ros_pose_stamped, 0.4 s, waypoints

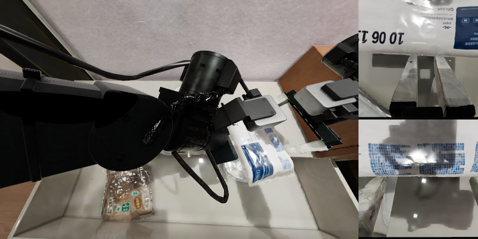R 391 -208 92, -9 54 -84, 99 15 -1, 101. L 371 -89 95, 13 -68 -72, -98 -19 0, 21. Camera 294 30 359, 45 1 -89, -2 -100 -3
right_pose: {position: {x: 0.3907, y: -0.2078, z: 0.0918}, orientation: {x: -0.625, y: -0.726, z: -0.183, w: 0.221}}
right_gripper: {position: 0.1007}
left_pose: {position: {x: 0.3705, y: -0.0888, z: 0.0947}, orientation: {x: 0.717, y: -0.590, z: 0.286, w: 0.237}}
left_gripper: {position: 0.0211}

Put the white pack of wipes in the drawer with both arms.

right_pose: {position: {x: 0.3132, y: -0.1625, z: 0.1017}, orientation: {x: -0.647, y: -0.698, z: -0.210, w: 0.223}}
right_gripper: {position: 0.1010}
left_pose: {position: {x: 0.3059, y: -0.0623, z: 0.1018}, orientation: {x: 0.675, y: -0.627, z: 0.284, w: 0.265}}
left_gripper: {position: 0.0220}
